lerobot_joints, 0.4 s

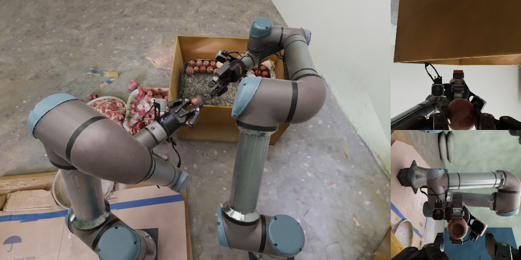R joints 77 -48 60 -13 -54 -89, 512 -69 432, -65 76 -2, -2 1 100, 61. L joints 52 -70 142 -251 -102 1, 466 -12 420, 64 -77 -2, 77 64 -1, 36. Camera -80 14 1112, 52 -2 -85, -6 -100 -2
{"right_j1.pos": 76.9, "right_j2.pos": -47.7, "right_j3.pos": 59.5, "right_j4.pos": -13.1, "right_j5.pos": -53.7, "right_j6.pos": -88.7, "right_grip.pos": 69, "left_j1.pos": 52.5, "left_j2.pos": -69.7, "left_j3.pos": 142.0, "left_j4.pos": -250.8, "left_j5.pos": -102.2, "left_j6.pos": 0.7, "left_grip.pos": 41}

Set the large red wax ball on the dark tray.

{"right_j1.pos": 77.7, "right_j2.pos": -48.4, "right_j3.pos": 61.6, "right_j4.pos": -12.6, "right_j5.pos": -53.0, "right_j6.pos": -89.5, "right_grip.pos": 69, "left_j1.pos": 51.9, "left_j2.pos": -70.3, "left_j3.pos": 140.5, "left_j4.pos": -249.7, "left_j5.pos": -101.8, "left_j6.pos": 0.9, "left_grip.pos": 0}
